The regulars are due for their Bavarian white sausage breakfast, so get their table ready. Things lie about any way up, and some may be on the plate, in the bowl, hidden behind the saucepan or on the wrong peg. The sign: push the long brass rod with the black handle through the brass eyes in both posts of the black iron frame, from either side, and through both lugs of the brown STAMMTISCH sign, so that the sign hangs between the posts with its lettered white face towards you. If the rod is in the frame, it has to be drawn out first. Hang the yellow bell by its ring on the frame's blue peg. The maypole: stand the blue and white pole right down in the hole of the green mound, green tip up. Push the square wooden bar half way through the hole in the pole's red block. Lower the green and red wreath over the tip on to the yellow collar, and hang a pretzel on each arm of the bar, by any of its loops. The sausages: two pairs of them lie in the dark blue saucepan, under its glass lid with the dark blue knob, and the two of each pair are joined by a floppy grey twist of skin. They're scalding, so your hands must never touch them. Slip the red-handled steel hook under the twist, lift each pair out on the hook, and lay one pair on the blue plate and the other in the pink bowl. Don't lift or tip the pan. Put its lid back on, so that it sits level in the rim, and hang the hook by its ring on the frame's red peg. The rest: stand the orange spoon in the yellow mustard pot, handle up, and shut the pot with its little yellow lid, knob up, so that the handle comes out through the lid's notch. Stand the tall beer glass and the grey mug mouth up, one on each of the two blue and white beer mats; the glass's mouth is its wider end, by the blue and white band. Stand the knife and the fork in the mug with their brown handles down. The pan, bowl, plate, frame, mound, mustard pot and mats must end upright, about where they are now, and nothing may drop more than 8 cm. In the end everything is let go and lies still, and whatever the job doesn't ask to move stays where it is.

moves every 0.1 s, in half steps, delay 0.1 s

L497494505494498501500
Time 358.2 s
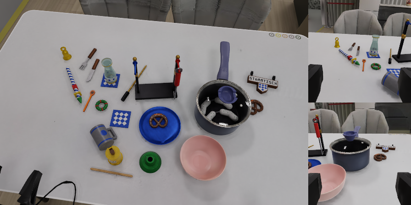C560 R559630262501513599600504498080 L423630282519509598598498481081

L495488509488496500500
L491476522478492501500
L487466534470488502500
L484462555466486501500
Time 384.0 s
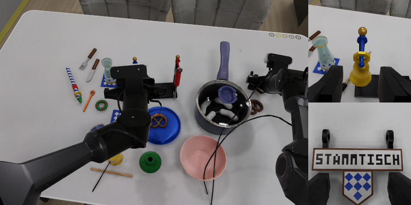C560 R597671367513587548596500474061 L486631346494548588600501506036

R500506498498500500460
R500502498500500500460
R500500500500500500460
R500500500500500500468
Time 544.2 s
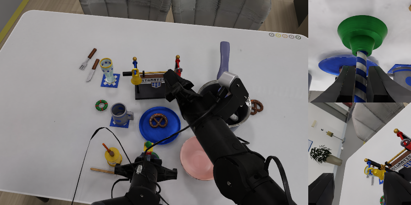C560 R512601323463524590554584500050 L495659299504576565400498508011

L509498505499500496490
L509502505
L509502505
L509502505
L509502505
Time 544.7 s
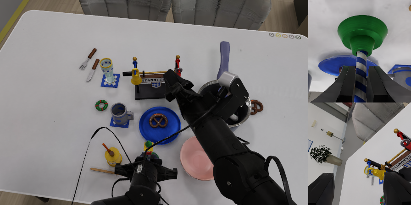C560 R512601323463524590554584500050 L495659299504576565400498508011

L509502505
L508502503
L508502503
L509502505
L508502503
L505500503
L500500502
L500500502500500498516
L500500502500500498516
L500500502500500498511
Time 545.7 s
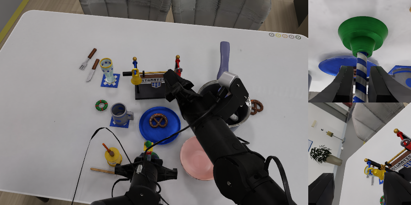C560 R512601323463524590554584500050 L495660299504577564400499508020

L501490506
L503486508
L503484508
L503486508
L503486506
L501474494
L502462484
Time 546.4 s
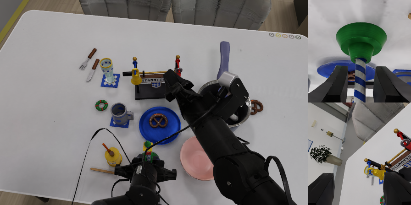C560 R512601323463524590554584500050 L495661299504577564400499508026

L500452470
L500446456
L496464460500498500500
L492484471498492498500
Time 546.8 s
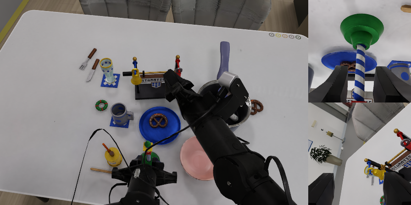C560 R512601323463524590554584500050 L495654295504576564400500507026

L487500478495484497500
L480506475495476495500
L472508472493468491500
L467510468492460489500
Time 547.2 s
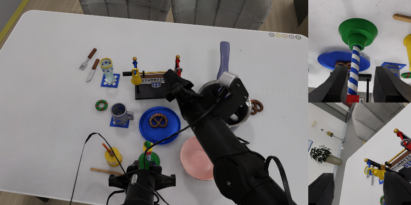C560 R512601323463524590554584500050 L493653291501577563400503497026

L461512469492456489500
L457514470492454489500
L453514472492454489500
L454514474491452491500
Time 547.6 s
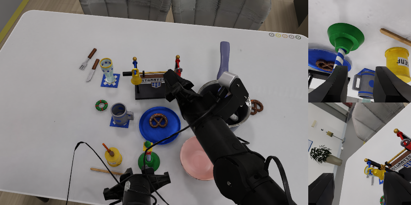C560 R512601323463524590554584500050 L487654288492580559404511473026

L454516476491452491500
L452516479491452491500
L453514483492452489500
L451514483493450491500
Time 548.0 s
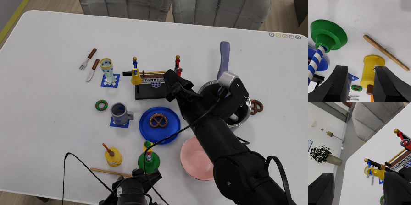C560 R512601323463524590554584500050 L482655284485584553415516450026

L451516483493450491500
L451516481491450491500
L451518481491450491500
L453518481491450491500
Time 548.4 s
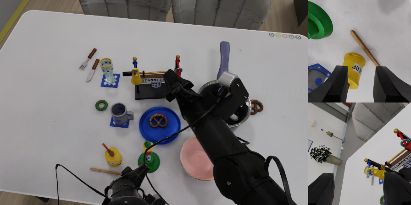C560 R512601323463524590554584500050 L476656283479587545433520428026

L455518480491450491500
L455518480491450491500
L457518480489450494500
L459520480489450494500
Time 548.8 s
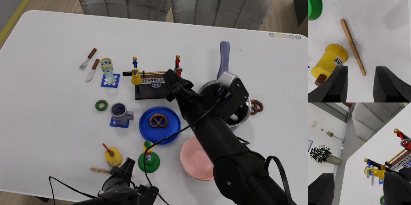C560 R512601323463524590554584500050 L471658281475590535456522413026

L459518480489450494500
L461518480491450493500
L463516479491450493500
L465516481489450494500
